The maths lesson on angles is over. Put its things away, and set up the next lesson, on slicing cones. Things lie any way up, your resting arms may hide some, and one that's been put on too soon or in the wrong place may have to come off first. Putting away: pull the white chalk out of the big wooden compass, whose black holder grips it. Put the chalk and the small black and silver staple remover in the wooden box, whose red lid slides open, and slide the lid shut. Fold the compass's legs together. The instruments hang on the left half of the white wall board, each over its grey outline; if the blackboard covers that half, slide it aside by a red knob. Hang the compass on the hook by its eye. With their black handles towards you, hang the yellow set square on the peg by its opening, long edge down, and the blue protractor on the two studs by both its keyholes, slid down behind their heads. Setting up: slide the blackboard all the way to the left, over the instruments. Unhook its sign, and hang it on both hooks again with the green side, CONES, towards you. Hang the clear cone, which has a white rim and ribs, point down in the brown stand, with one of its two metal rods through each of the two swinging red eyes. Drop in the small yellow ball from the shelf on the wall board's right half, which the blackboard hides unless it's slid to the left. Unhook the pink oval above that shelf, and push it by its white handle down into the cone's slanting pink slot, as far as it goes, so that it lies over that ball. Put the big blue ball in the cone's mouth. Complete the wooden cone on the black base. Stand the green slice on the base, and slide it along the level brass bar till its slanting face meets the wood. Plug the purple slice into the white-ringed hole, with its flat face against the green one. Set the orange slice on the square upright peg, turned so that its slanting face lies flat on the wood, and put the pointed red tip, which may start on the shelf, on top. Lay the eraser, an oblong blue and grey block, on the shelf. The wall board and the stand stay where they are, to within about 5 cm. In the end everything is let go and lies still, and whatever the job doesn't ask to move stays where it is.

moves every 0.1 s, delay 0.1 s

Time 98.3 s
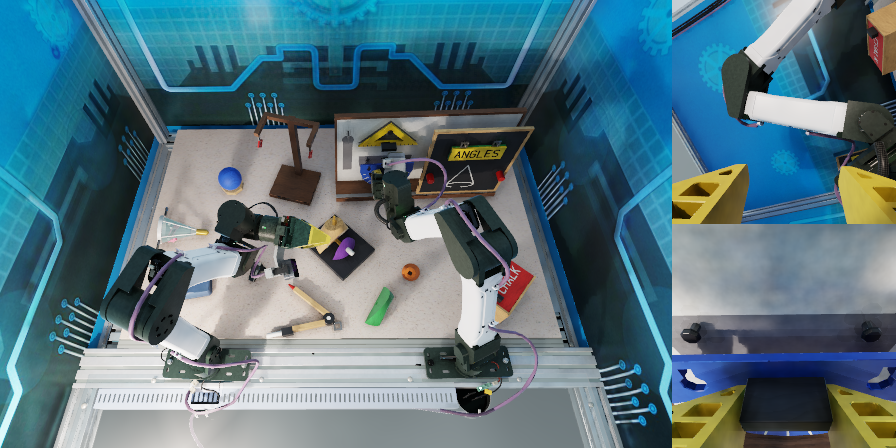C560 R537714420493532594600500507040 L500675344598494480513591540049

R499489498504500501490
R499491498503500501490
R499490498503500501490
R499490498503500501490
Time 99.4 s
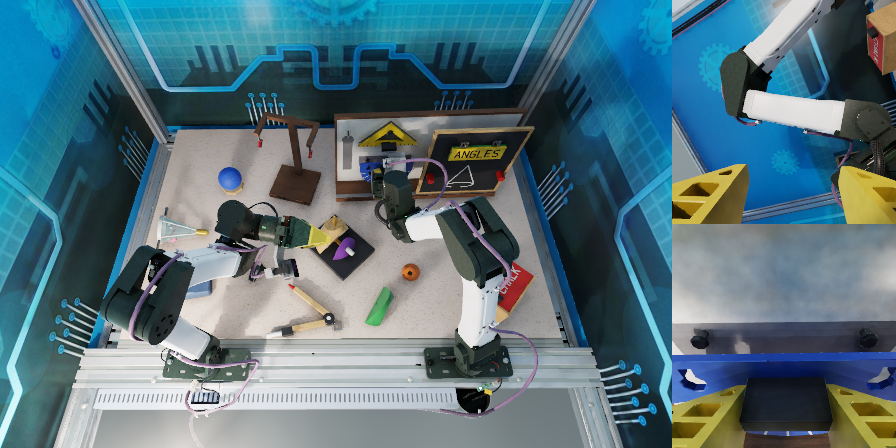C560 R537713419493531595600501507040 L500675344598494480513591540049

R500495501
R500496502
R500496505502501500490
R499496508
R499495509
R499495510
R499496510
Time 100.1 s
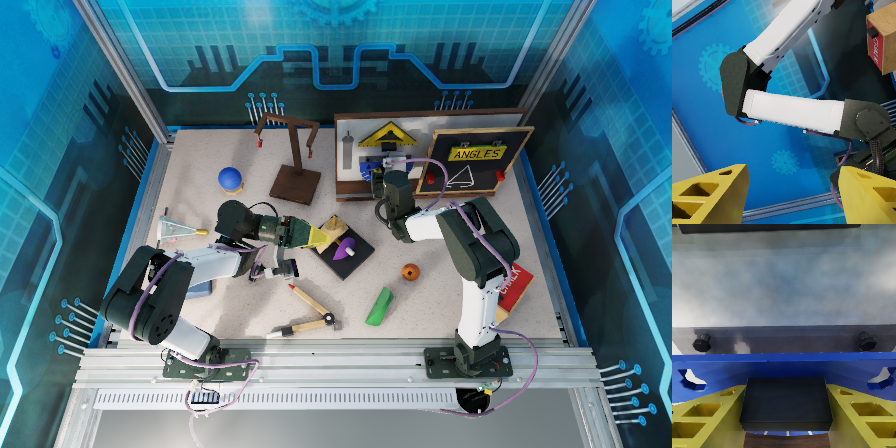C560 R537712419493530595600501507040 L500675344598494480513591540049

R500497509
R500499508
R500499508
R500499508
R500499508
R500499508
R500499508
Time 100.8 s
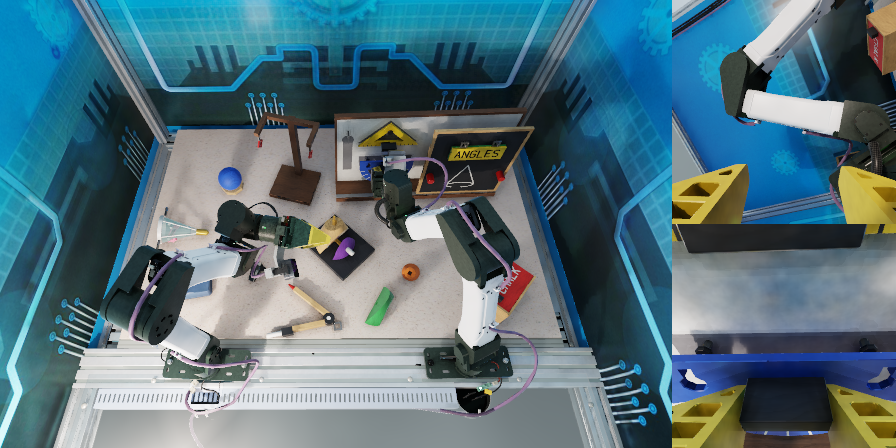C560 R536711420493529595600502507040 L500675344598494480513591540049

R501501506
R502506504
R502508501
R502507501
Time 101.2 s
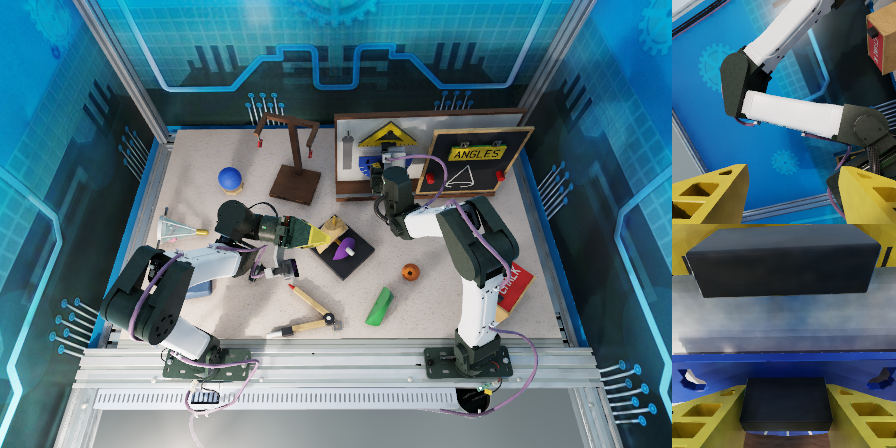C560 R536709421492527596600502507040 L500675344598494480513591540049

R502506501
R503506501
R503506501
R502505501
R502505501
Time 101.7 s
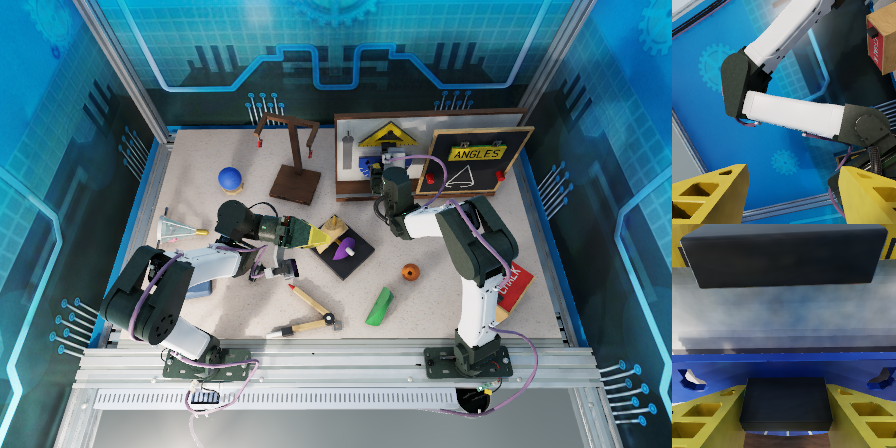C560 R536710421492528596600502507040 L500675344598494480513591540049

R502505501
R502505501
R502504501
R502504501
R502503501
R502502501
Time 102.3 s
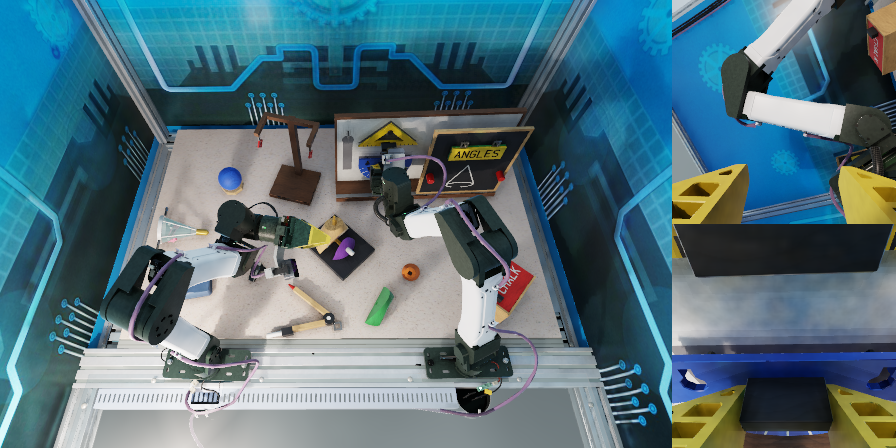C560 R536711421493528596600502507040 L500675344598494480513591540049

R502502501
R501502501
R502502502
R503502504
R503501503
R502501502
R502502501
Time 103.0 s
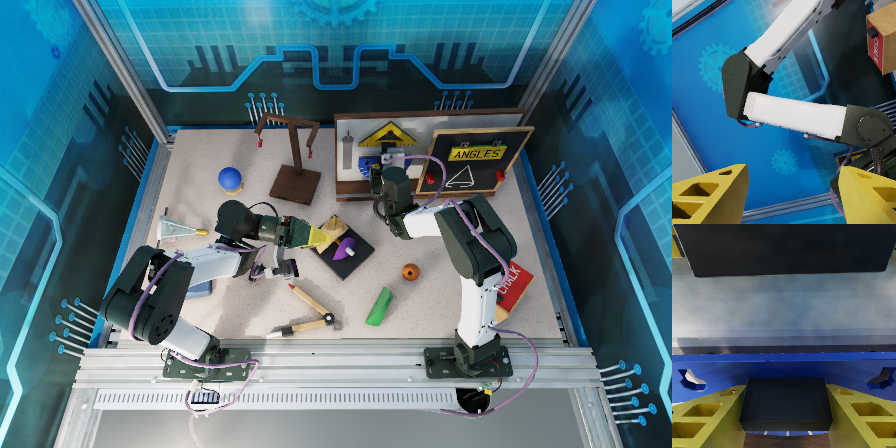C560 R535711422493528596600501507040 L500675344598494480513591540049

R502502501
R502502501
R502502501
R502502501
R502502501
R502501501
R502500501
hold
